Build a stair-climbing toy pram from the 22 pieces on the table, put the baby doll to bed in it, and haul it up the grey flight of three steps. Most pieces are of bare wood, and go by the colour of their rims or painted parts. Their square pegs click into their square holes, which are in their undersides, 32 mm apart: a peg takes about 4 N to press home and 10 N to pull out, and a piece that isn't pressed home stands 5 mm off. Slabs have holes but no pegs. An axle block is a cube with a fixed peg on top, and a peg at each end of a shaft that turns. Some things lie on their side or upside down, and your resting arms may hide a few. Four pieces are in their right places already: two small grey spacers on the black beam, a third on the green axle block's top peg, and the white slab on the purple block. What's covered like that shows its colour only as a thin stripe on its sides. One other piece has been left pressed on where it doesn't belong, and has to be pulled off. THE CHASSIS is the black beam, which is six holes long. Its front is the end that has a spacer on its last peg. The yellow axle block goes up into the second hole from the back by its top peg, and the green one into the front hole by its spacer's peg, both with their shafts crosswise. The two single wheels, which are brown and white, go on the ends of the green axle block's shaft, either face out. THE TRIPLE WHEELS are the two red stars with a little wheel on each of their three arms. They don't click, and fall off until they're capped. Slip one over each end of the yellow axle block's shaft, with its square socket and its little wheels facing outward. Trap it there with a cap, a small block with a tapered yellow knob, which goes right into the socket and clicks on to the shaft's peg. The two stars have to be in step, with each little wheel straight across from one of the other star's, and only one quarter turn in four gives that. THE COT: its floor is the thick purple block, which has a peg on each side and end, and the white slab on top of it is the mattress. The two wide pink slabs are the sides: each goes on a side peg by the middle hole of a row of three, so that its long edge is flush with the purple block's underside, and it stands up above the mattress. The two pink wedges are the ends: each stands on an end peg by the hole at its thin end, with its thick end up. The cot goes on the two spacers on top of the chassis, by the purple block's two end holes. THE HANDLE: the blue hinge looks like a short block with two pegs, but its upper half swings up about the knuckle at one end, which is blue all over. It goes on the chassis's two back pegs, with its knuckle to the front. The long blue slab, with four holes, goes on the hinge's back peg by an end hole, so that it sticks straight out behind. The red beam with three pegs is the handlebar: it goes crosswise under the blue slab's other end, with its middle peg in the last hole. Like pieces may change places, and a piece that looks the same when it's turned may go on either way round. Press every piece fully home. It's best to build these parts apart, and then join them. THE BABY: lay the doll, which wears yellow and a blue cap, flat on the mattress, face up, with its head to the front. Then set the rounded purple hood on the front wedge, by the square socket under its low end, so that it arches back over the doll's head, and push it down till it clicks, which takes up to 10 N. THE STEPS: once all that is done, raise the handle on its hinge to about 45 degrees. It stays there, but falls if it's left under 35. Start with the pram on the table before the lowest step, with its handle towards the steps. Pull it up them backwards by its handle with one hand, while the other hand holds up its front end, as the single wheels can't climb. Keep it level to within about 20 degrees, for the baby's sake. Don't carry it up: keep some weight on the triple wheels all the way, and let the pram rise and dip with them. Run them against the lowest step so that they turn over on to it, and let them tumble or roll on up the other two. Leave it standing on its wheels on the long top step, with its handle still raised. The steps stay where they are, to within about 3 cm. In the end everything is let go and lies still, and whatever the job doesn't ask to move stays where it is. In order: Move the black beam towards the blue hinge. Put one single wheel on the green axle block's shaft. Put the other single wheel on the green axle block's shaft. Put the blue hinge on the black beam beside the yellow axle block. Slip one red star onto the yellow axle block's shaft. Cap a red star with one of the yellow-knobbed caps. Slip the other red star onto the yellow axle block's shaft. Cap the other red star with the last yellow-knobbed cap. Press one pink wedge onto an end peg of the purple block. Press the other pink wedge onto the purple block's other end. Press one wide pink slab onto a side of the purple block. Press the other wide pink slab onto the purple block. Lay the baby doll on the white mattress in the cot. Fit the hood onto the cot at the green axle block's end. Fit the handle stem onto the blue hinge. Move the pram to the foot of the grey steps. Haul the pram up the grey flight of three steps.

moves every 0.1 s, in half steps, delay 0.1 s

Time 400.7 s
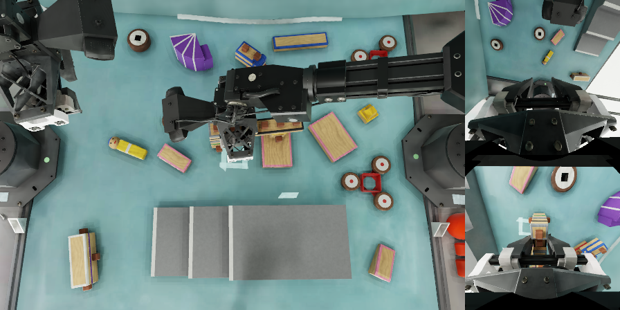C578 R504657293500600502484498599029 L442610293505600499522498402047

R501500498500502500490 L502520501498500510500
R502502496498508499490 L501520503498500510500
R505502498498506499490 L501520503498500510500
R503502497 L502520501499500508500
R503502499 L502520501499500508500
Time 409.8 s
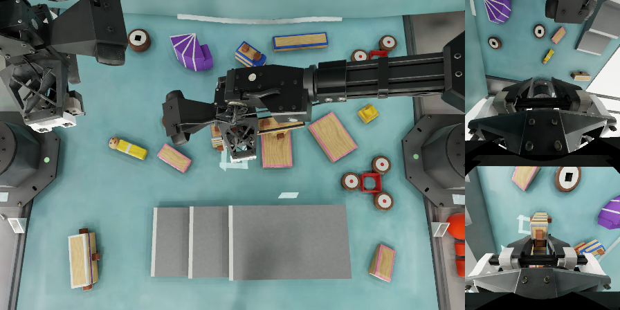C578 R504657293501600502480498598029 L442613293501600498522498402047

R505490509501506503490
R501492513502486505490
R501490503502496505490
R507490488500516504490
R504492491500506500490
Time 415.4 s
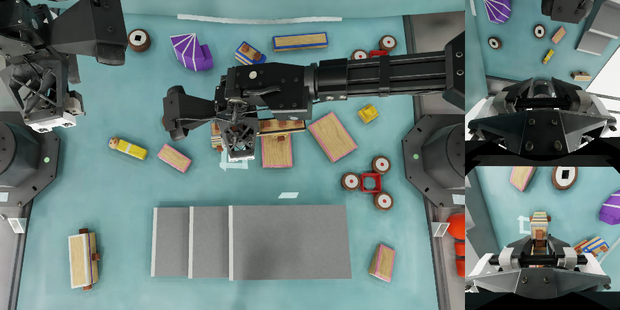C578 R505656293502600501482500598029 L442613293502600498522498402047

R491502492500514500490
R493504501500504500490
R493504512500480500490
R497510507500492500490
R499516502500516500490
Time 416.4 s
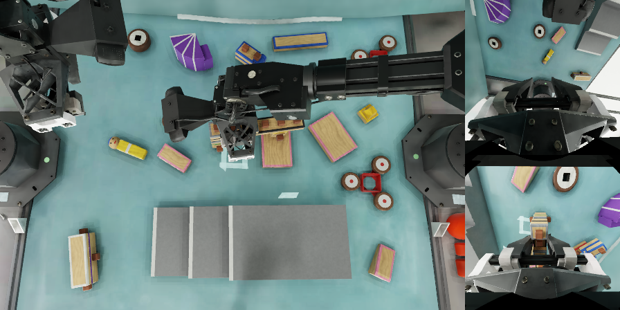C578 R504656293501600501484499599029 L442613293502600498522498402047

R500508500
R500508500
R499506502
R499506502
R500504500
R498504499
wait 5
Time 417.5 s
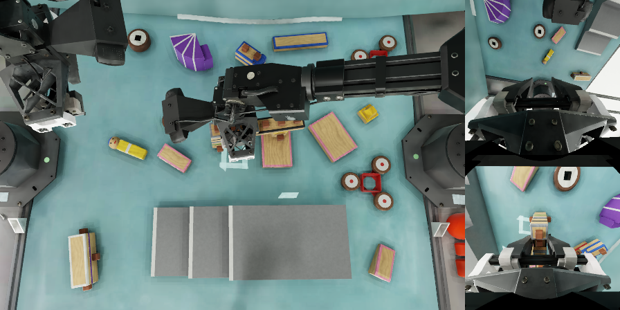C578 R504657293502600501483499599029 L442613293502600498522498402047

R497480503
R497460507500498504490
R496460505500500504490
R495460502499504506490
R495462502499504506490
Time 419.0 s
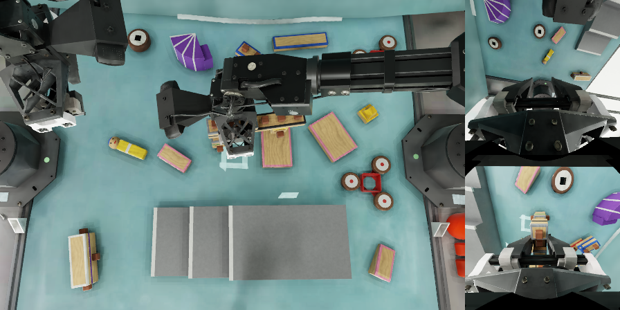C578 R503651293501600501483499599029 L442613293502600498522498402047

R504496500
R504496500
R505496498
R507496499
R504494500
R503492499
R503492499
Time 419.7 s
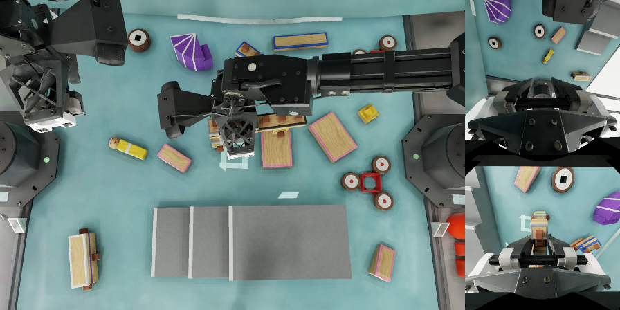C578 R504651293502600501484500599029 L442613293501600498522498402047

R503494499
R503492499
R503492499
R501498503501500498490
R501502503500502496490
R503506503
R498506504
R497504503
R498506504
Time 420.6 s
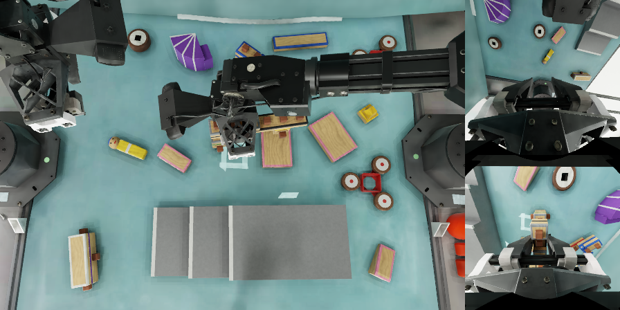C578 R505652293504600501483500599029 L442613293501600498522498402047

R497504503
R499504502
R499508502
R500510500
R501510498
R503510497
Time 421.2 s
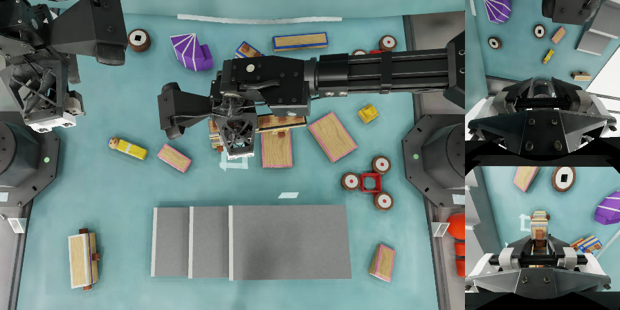C578 R504652293503600501484500599029 L442613293501600498522498402047

R503510497
R504510500
R504508500
R504510500
R504508500
R503510497
R504508500
R504510500
R503506499
R504508500
R504508500
R506510501498496495490
R506512502498492495490
R505512504498494495490
R500506504
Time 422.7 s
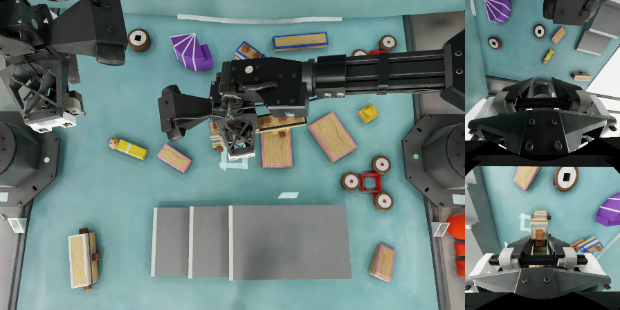C578 R504653293505600500481500598029 L442613293501600498522498402047

R500506504
R500506504
R500508504
R499506502
R500508504499500497490
R500506504
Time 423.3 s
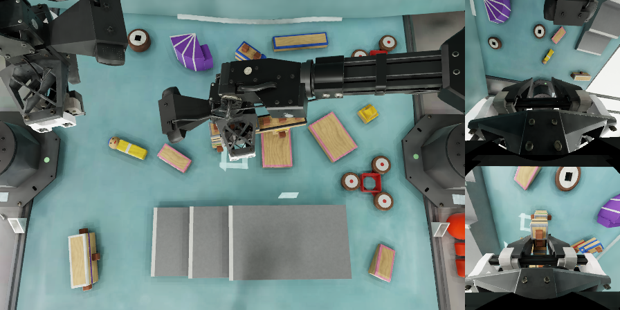C578 R505654293505600500480501598029 L442613293501600498522498402047

R501508503
R498504504
R498502504
R498502506
R497502503
R495500502501502503490
R495500502
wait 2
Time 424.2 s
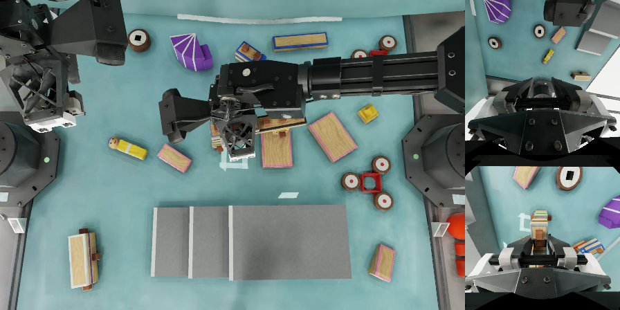C578 R505655293506600500480501598029 L442613293501600498522498402047

hold
R499502502498504499490
R498504504499508497490
R499506506499506497490
R498506506
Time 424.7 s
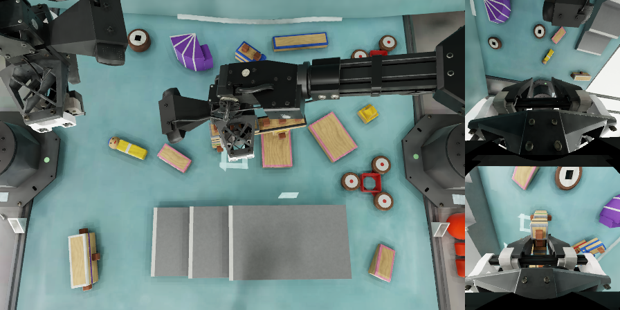C578 R505655293506600500482501598029 L442613293501600498522498402047

R500506504
R501508503
R500514504
R502518505
R505518504
R507516503
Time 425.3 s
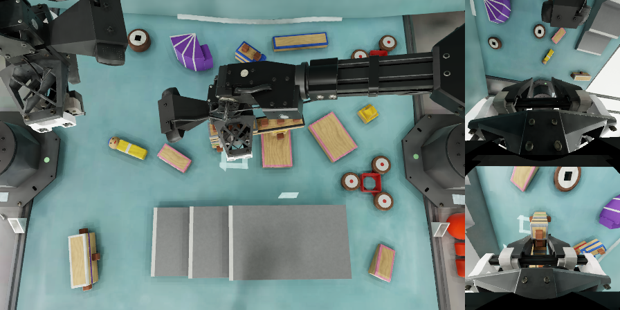C578 R504657293505600500483501598029 L442613293501600498522498402047

R509514504498502495490
R509514504498502495490
R506506501500500496490
R501498498501498498490
hold
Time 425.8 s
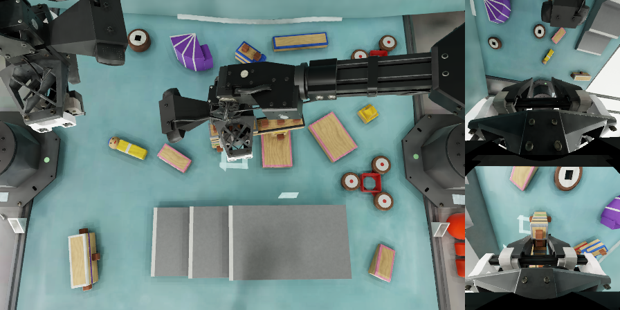C578 R504657293506600500483501599029 L442613293502600498522498402047

hold
hold
hold
hold
hold
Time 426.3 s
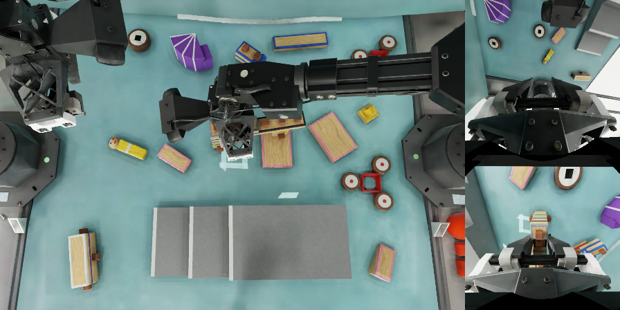C578 R505657293507600500483501598029 L442613293502600498522498402047

hold
R500500500501504507490
R502498501501512513490
R503496503500498511490
R505496509499482506490
R507496505499496502490
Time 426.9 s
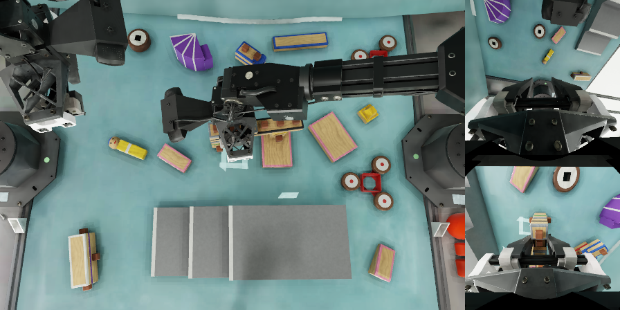C578 R504657293502600501482500598029 L442613293502600498522498402047

R507496499499518502490
R506496501499506502490
R505494504499484502490
R507496503500496500490
R506494501499518502490
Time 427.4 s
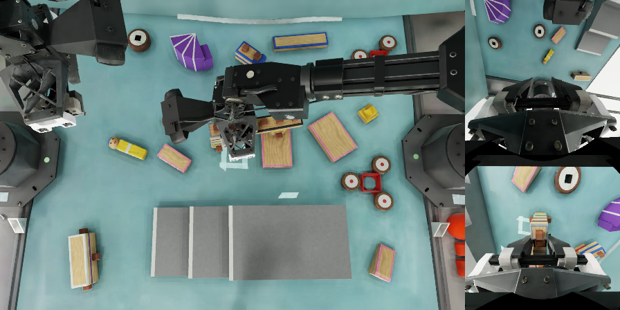C578 R504657294501600501479500598029 L442613293502600498522498402047

R508506501499506497490
R508514506500486496490
R511514505500490496490
R510514502499506497490
R507506499499508497490
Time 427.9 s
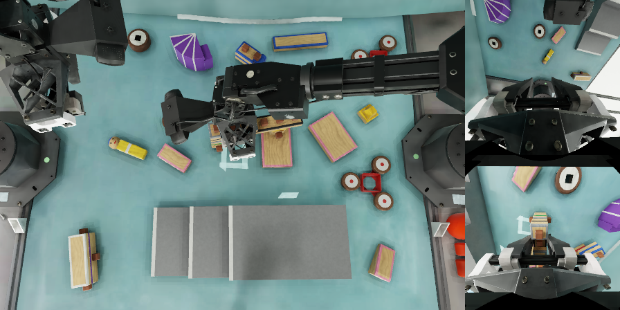C578 R504658294501600501480500598029 L442613293502600498522498402047

R505500498501506498490
R505502498
R505502498
hold
R504502500
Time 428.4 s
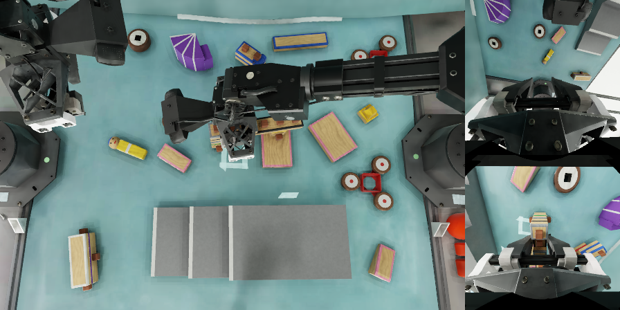C578 R504658294501600501482499598029 L442613293502600498522498402047

R503502499
R504502500
R504502500
R503502499
R504502500
R504504500
hold
R504502500
R504502500
hold
R503502497
R504502500
hold
R504502500
R504508502
R506512502
R507514503
R507516503
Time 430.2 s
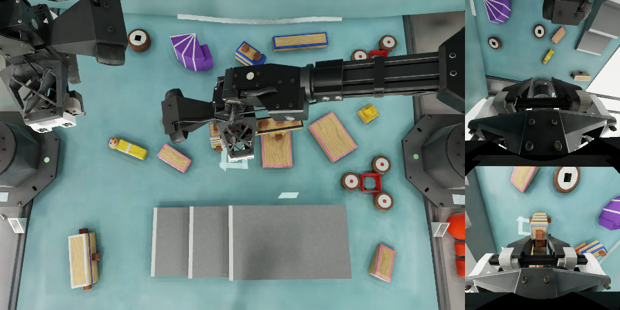C578 R504658293501600501482499598029 L442613293502600498522498402047

R517524505499500493490
R526534505498500488490
R534544508499500482490
R537550509500500480490
R535548509499500482490
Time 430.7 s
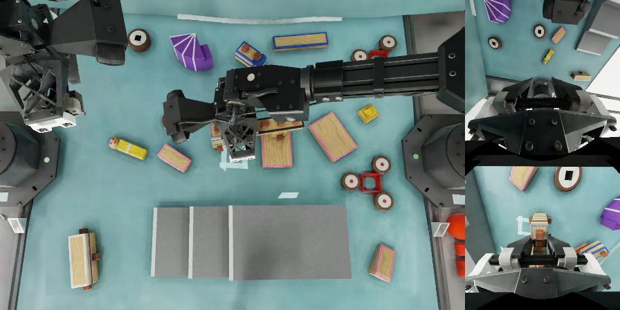C578 R504659294502600501482499598029 L442613293502600498522498402047

R534546508499500482490
R534548506499500482490
R535548504499500482490
R514520502499500493490
R494492498499500502490
R496496498
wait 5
R498484499
R498468499
R492450503502512510490
R490436504506524516490
R486432507507536525490
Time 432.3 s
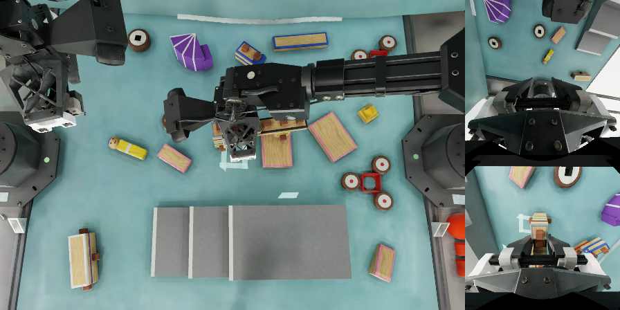C578 R505656293503600501487499599029 L442613293502600498522498402047

R489440506507542529490
R491450505506546531490
R493454506506546533490
R497454503503544534490
R495454502500544535490
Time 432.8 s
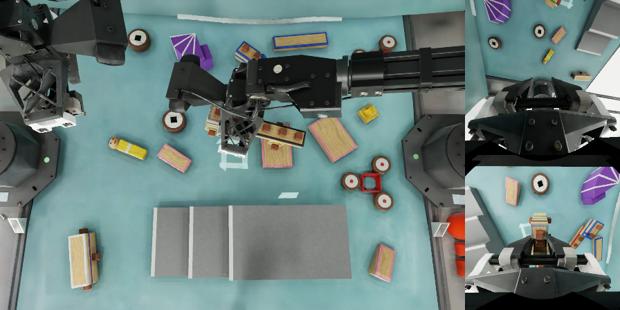C578 R503646295485599507523496597029 L442613293502600498522498402047

R496452500498544536490
R496452500496542535490
R498452499493542536490
R499452497491540537490
R502454496488538538490
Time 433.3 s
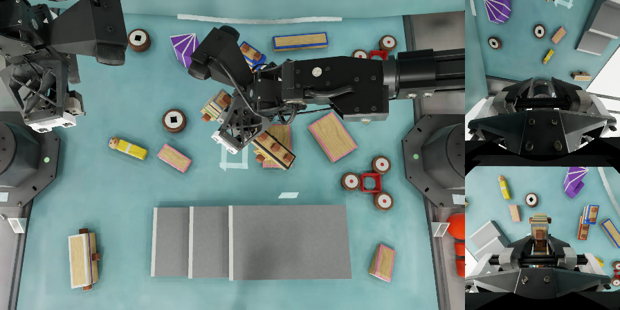C578 R501638295465593513556510582029 L442613293502600498522498402047

R502454494486538538490
R503452493482536538490
R504454491482534538490
R505454489477532538490
R507454488477530538490
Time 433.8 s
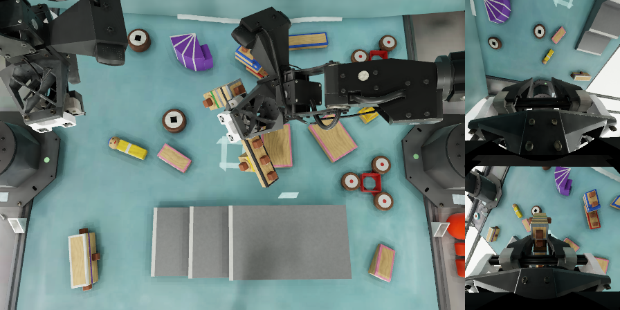C578 R502629294446583514573538557029 L442613293502600498522498402047

R509456484474528537490 L519514506
R510456482472526536490 L535532509499498502500
R510460481470524535490 L562560518500496500520
R512462477467522536490 L579582523500496500520
R514468471465518535490 L588604529500494500511
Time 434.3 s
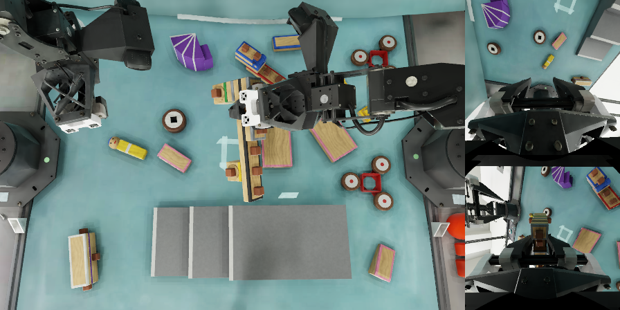C578 R504619291429569512569567526029 L450620295501600498522498403060

R514472467464514535490 L586618532500494500500
R510486456464504535490 L575618532501492498500
R507500447462498534490 L564612529501492498500
R503520442468490530490 L543598521500494500500
R498530443475486528490 L531586520
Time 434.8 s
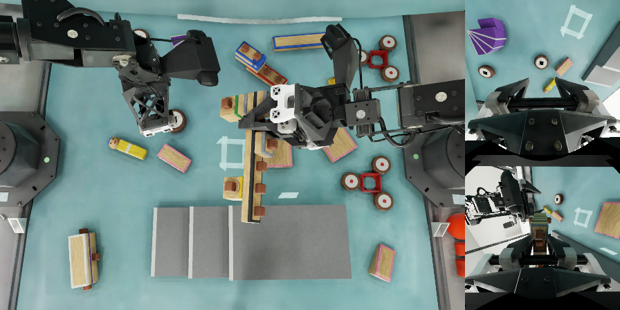C578 R506615282414550500550586496029 L467645300501600498525498403066

R499540452485484526490 L514564513
R502548460488486523490 L502550510
R505546472494490524490 L496528505
R509544480496494524490 L494512504
R516540494499500523490 L491502505
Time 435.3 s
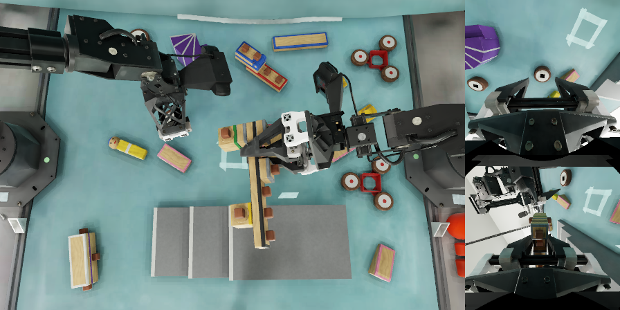C578 R506622273406531488533594489029 L471657302501600498526498403066

R522538500502504525490 L491500505
R528534512507508525490 L492502503
R533528519509512525490 L493500506
R538526527510514522490 L494500504
R539522530514514519490 L491500505
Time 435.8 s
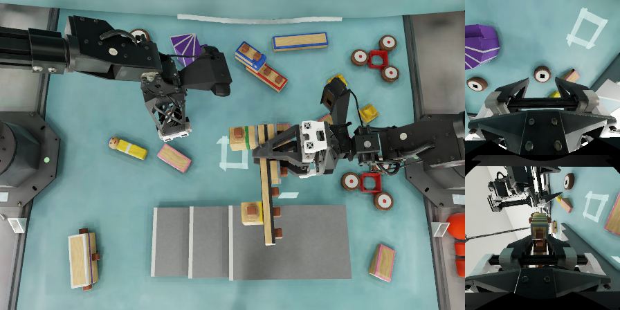C578 R511627275401513494513599491029 L471657302501600498526498403066

R538518527515514515490 L492500503
R536516524514512513490 L492500503
R530514517511508509490 L494498504
R525512513510506507490 L493498506
R518510508508504501490 L492500503
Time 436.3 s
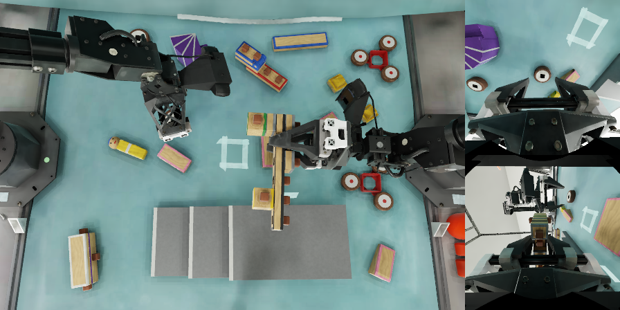C578 R517628281400501504501600498029 L471657302501600498526498404066

R512510503507502499490 L496498505
R509512499 L495498502
R509510499 L495498502
R507510499 L495498502
R508510497 L497498503
R507510499 L497498503
R508510497 L497498501
R507510499 L497498503
R507510499 L497496503
R507510499 L497498503
R507510499 L499496502
R507510499 L499496502
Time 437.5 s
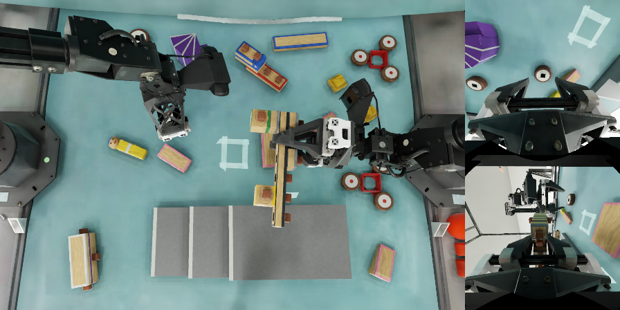C578 R518628282400500506500600500029 L470657302501600498527498404066

R507510499 L499496502
R507510499 L501506498
R507510499 L501518494
R507508499 L499528493
R508510497 L499532491502500501500
R507510499 L501532494
R507510499 L501530494
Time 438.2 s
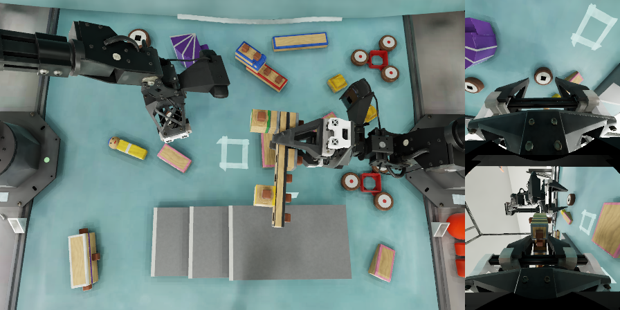C578 R518628282400500506500600500029 L470662302501600499529498404066

R507510499 L501528494
R507508499 L498530495
R507510499 L500518496
R507510499 L499510497
R507510499
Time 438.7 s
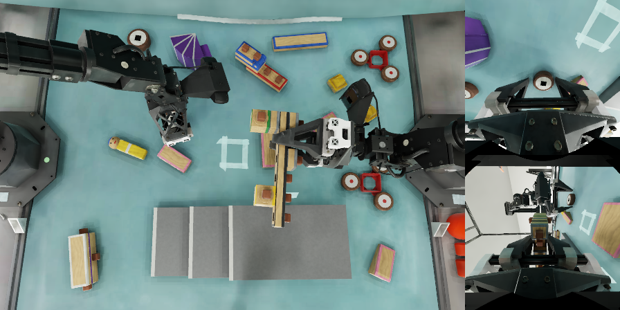C578 R518628282400500506500600500029 L470667302501600499528499404066

R507510499
R507510499
R506508501
R504508500
R505508498
R507510499
R504508500
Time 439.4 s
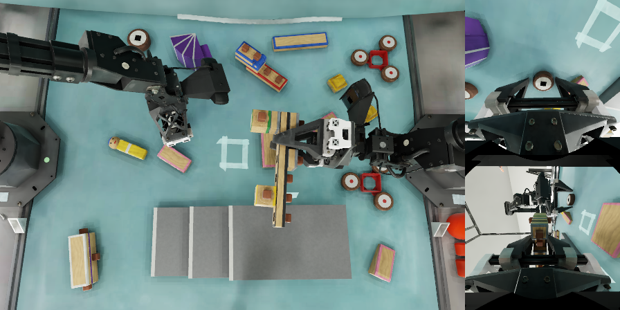C578 R519628282400500506500600500029 L470667302501600499528499404066

R505508498
R504508500
R504508500
R504508500
R504506500
R506508501
R505508498
R504506500
R504506500
R505506498 L502500501498500499460
R504506500 L499500502498500499460
R504508500 L500500500498500499460
R506508501 L500498500499498497460
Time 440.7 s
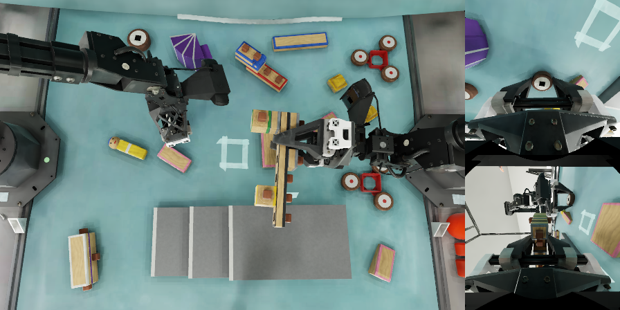C578 R519628282400500506500600500029 L470667301501600499527499404051

R505508498 L502498501501498498460
R505508498 L500500500500498500460
R504508500
R504506500
R505508498
R505508498
R504508500
R504508500
R504508500
R505506498
R504508500
R504508500
R504508500
R504508500
R504508500
R494510499 L500478500
R481510498 L500458500
R461510499 L511418494499504497490
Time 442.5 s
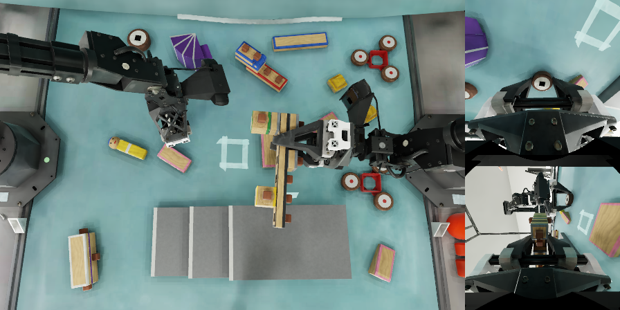C578 R518630282400502505502600501029 L469666301499600498528498404051

R446508499 L519388486501506494490
R439510500 L521364476501508494490
R438510502 L519354467502512496490
R446510503 L525350463502514496490
R455506505 L532350461502514496490
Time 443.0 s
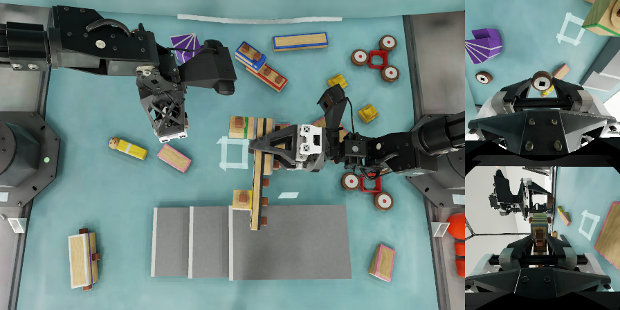C578 R508633281400502505502600501029 L472643297499600498523498403051

R463504506 L552368464500514496490
R472502505 L571384467502514496490
R481498505 L575412471501512498490
R488492503 L571434471500510500490
R491492505 L558456477500508500490
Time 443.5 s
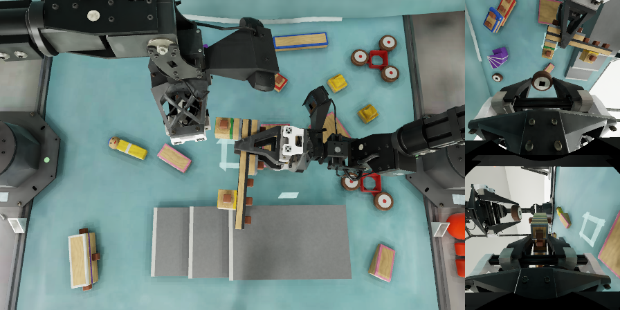C578 R503636281400502505502600501029 L485618290500600498514498401051

R494490504 L548468479501508498490
R493490506 L528494486
R494490504 L514514493
R493492506 L507512499
R493492506 L502508501
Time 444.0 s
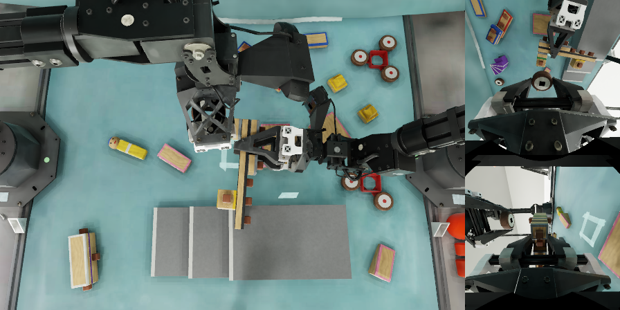C578 R503636281400503505503600501029 L492616287501600498510498401051

R493490506
R493492506
R494492504
R494490504
R493490506
R493490506
R494492504
R494490504
R493490506
R493492506
R493490506
R493490506 L506524502501506503490
R494492504 L512548507503510508490
R493490506 L515544506504508506490
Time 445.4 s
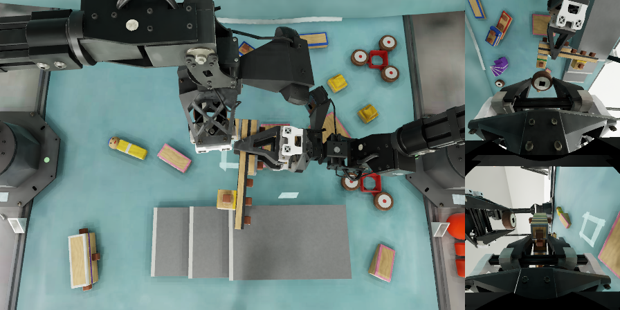C578 R503636281400503505503600501029 L493618288500600498508499400051

R494490504 L516526504502504501490
R493490506 L514508502500500496490
R493490506 L514504502501500494490
R493490506 L514508502
R493490506 L510510502500500496490
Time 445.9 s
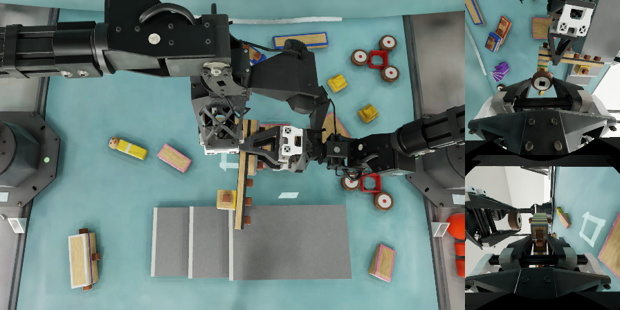C578 R503636281400503505503600501029 L496622288501600500505500400051

R493490506 L508516501
R494490504 L504520502
R493490506 L502520501
R494490504 L499522502
R493490506 L500516500
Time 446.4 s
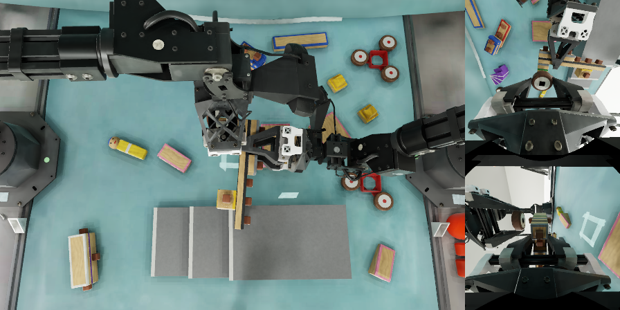C578 R503636281400503505503600501029 L497626288503600500505500400051

R493490506 L500508500
R493490506 L499502502
R494490504 L499500502499496502490
R494492504
R494490504
R495490507
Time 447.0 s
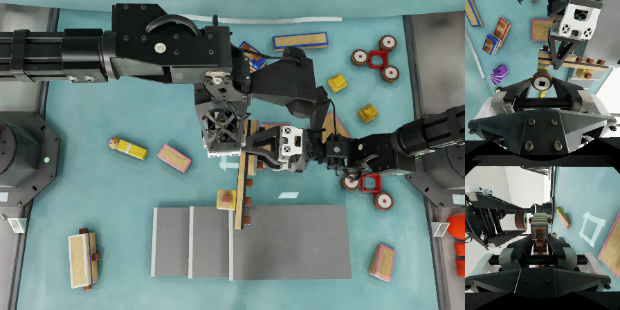C578 R503636281400503505503600501029 L496627288502600500505500400051

R493490506
R493490506
R494490504
R493490506
R493490506
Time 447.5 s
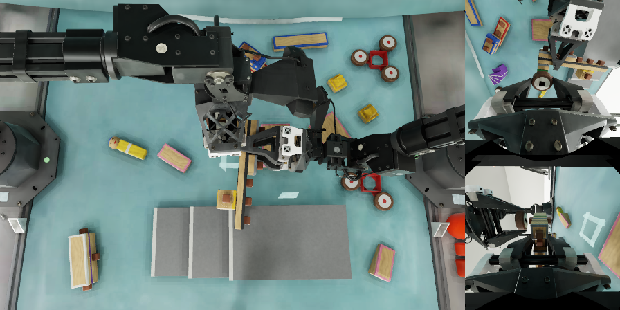C578 R503636281400503505503600501029 L497627288502600500506500400051

R493490506
R494490504
R494490504
R497492503
R497492503
R497492503
R497494503
R497492503
R497494501
R497494501
R498496499
R499496502
hold
hold
R499496502
hold
R500496500
R500498500
R499496502
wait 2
L498502499500502500490
L498506499502504501490
L497508501
L496506498
